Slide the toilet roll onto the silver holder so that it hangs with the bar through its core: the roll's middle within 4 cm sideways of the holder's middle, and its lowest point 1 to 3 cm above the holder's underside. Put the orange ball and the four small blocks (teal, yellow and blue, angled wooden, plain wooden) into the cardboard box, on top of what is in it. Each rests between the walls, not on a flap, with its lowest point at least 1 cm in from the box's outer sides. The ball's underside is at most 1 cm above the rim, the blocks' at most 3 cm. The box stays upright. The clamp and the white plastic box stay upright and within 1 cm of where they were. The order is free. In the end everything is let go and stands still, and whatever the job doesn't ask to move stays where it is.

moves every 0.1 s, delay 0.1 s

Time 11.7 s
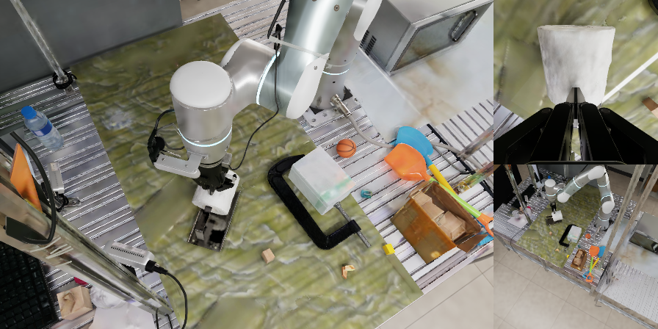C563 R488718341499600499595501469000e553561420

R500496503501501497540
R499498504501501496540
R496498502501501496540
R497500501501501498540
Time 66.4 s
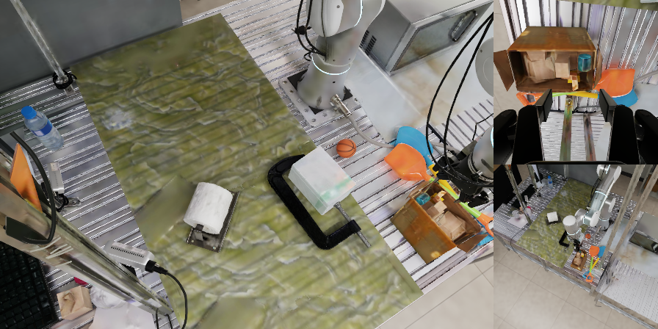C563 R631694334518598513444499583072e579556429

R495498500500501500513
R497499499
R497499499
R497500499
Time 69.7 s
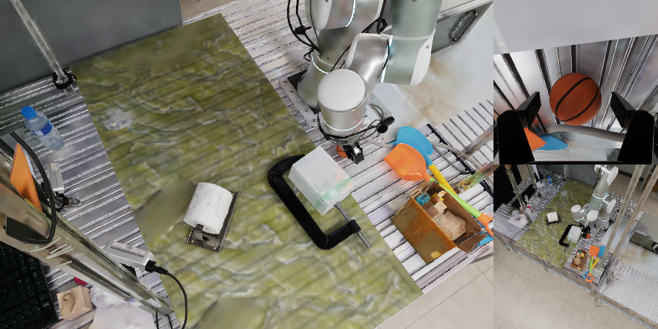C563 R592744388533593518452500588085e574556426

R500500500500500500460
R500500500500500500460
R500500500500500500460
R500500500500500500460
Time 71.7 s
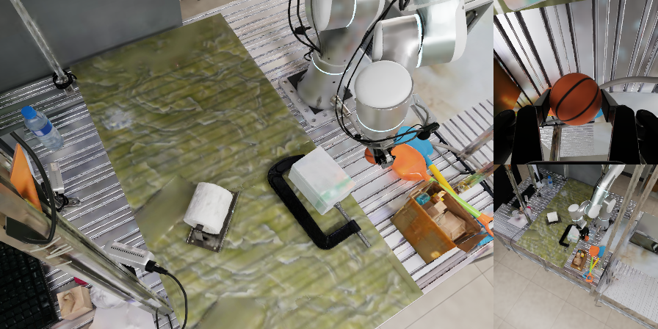C563 R608719368534593514466498594060e570554445

R534463456498504499490
R534464455498505500490
R534465458499505500490
R535465459499505500490
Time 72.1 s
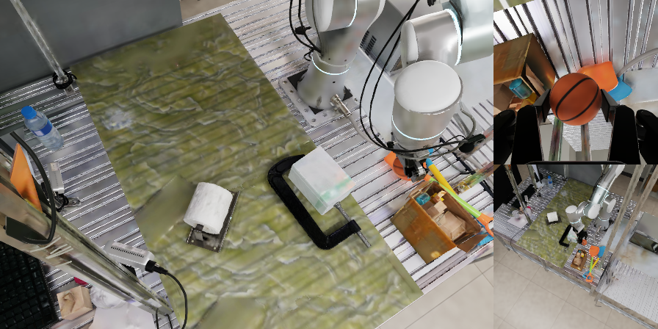C563 R620705352535593510475499597060e571554443

R532467460498505500490
R530470464498504500490
R522479476
R515486484500500499490
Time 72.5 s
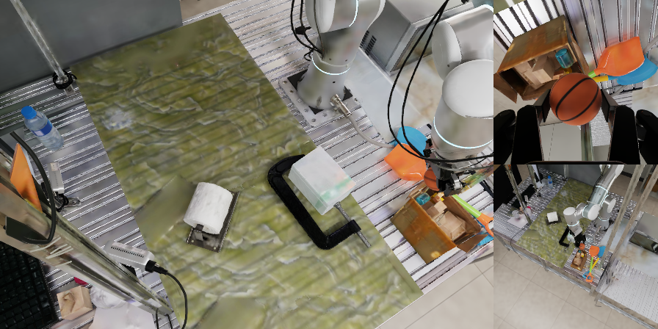C563 R630694338536593506482500598060e572554439

R507494493
R503498497
hold
hold
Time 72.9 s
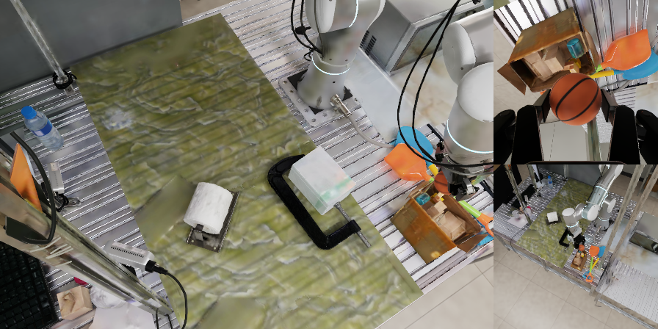C563 R632693336536593507482500598060e574555434

hold
R510505489500503500490e505501488
R529517463500508499490e520505459
R545530445501510499490e534512437
R538533454501507501490e535514443
R519521477e520509469
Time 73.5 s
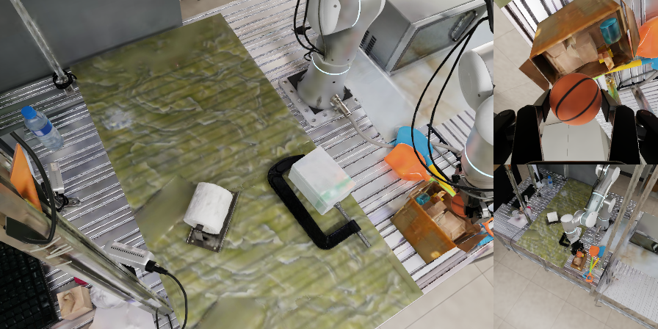C563 R645701320538593502494500600060e580557423

R506507494
R500500497
R500499498
hold
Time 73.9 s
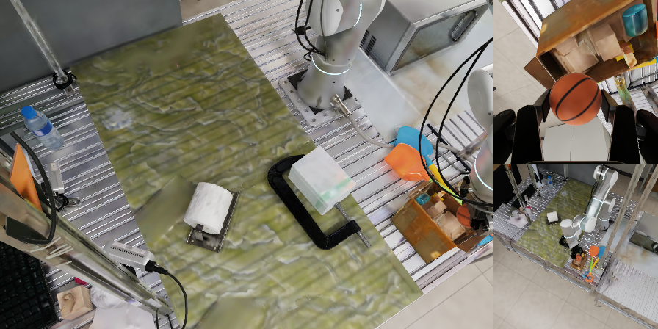C563 R647702318537593502494500600060e584559417

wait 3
R500504500
R500508500
R500511502
R500512503
R500509503
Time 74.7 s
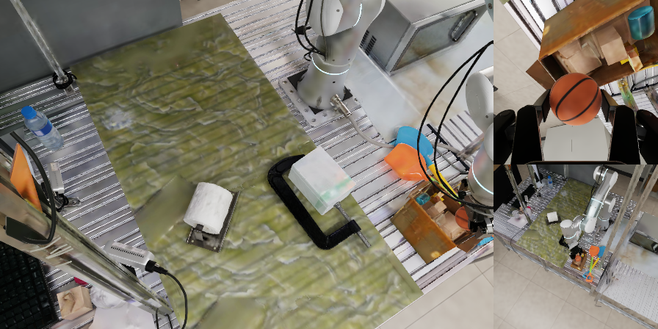C563 R647705317537593501495501600060e585559416

R500509503
R501509503
R501509503
R501508503
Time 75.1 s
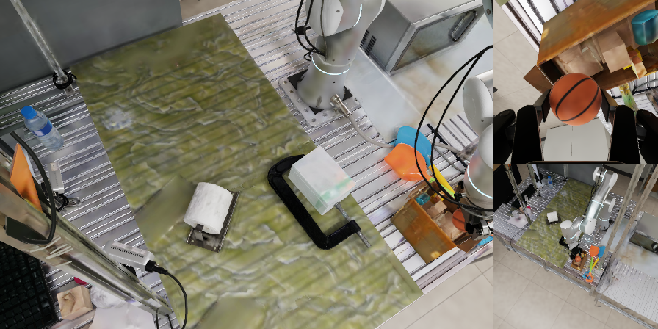C563 R646708317537593501495501600060e586560415

R501508503
R501507503
R501507503
R501505503
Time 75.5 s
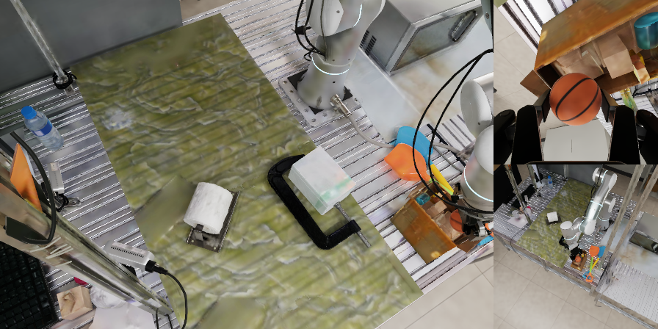C563 R646710317537593501495501600060e586560413

R501505503
R502504502
R502505502
R502504502
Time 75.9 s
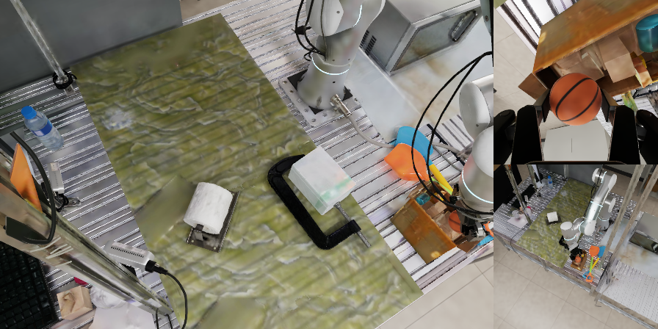C563 R646712317537593502495500600060e587560413

R501504503
R501504503
R501504503
R501503503
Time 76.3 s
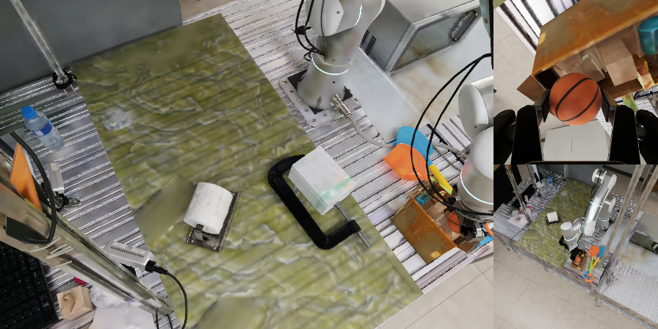C563 R646713318537593502495500600060e587561412

R502503502
R502503502
R502504502
R502504502
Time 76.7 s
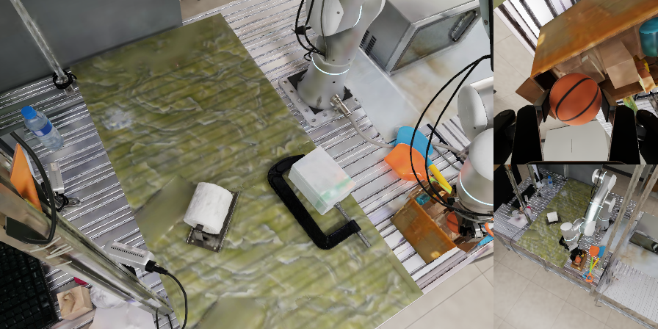C563 R646714317537593502495500600060e588561411

R501504503
R501504503
R501504503
R501503502
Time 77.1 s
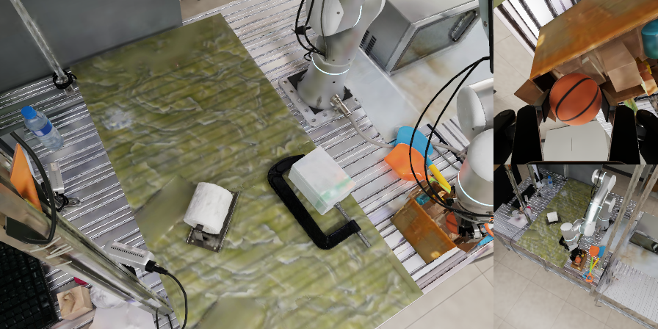C563 R646715318537593502495500600060e588561411

R502501502
R502501502
R502500502
R502500502
hold
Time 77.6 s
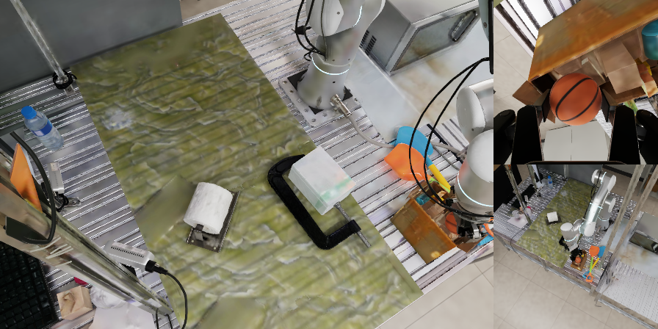C563 R647715318537593502494500600060e588561411

hold
hold
R500500501500500500514
R500500500500500500509
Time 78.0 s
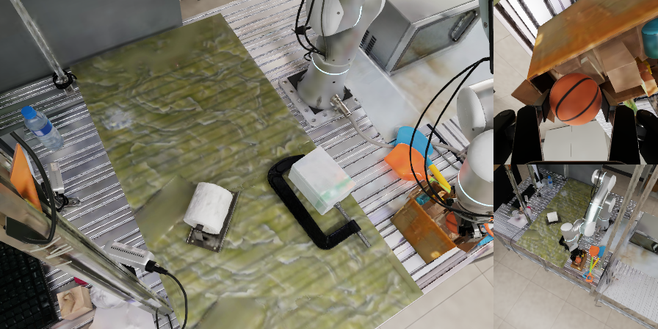C563 R647715318537593502494500600060e588561411

R500500500500500500509
R500500500500500500505
hold
hold
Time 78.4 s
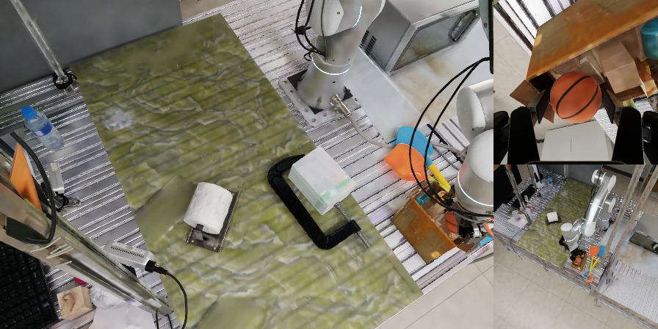C563 R647715318537593502494500600069e588561411

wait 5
R500495500
R500490500
R501476499
R502464498
R512455501499501499524
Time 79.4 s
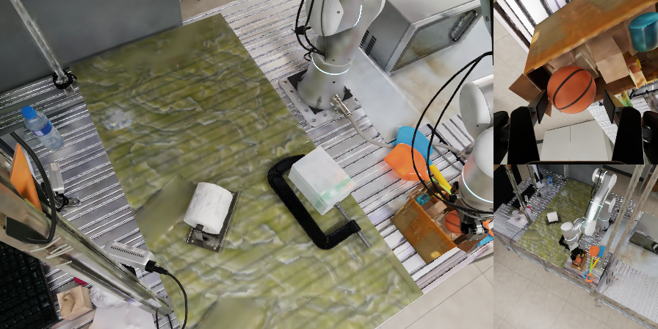C563 R647709320536593504494498600069e586560415

R520452505498501499524
R524457509498499499523
R525462510499498499510
R518474507
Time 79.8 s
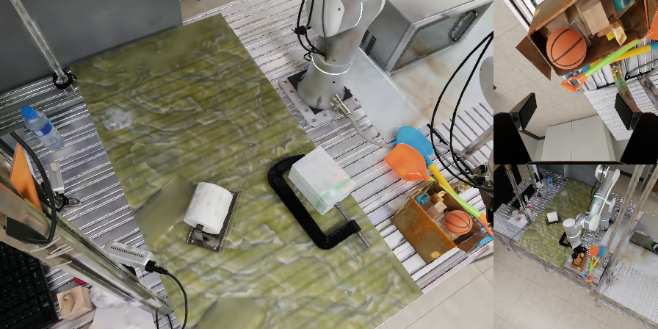C563 R655693323537593503495499600093e583557423

R513482503
R505492502
R502496501
hold
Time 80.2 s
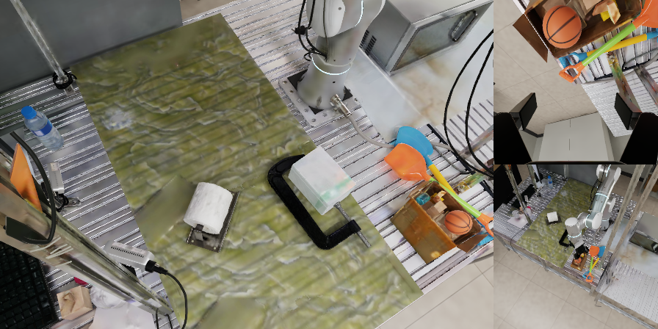C563 R658689324538593503494500600093e581556425

hold
hold
hold
hold
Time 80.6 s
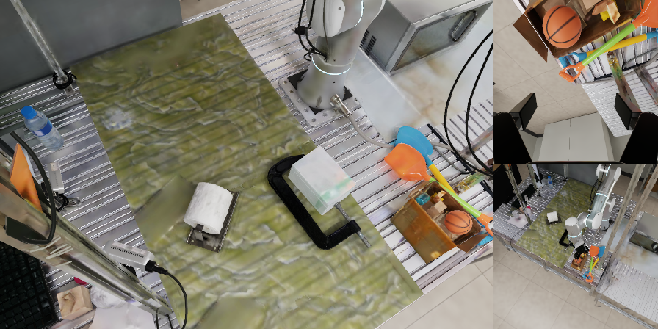C563 R658689324537593503494500600093e581556426

hold
hold
hold
hold
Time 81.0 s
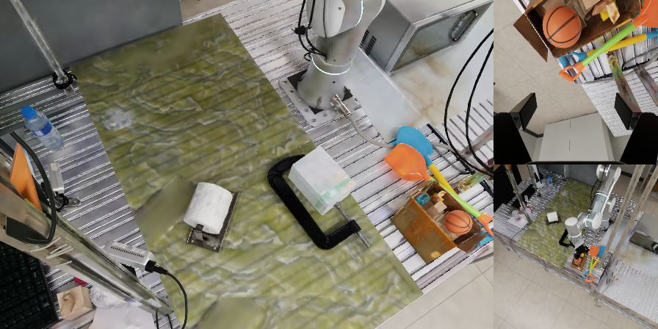C563 R658689324537593503494500600093e581556426

hold
hold
hold
hold
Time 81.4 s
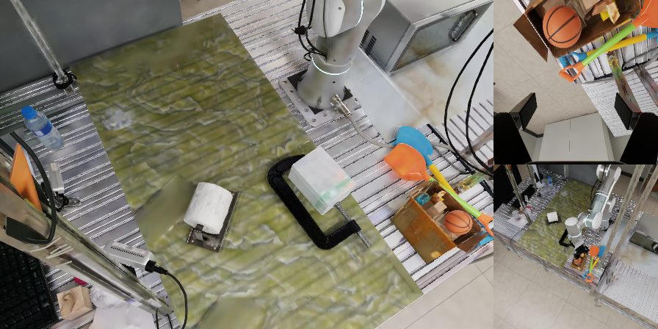C563 R658689324537593502494500600093e581556426

done
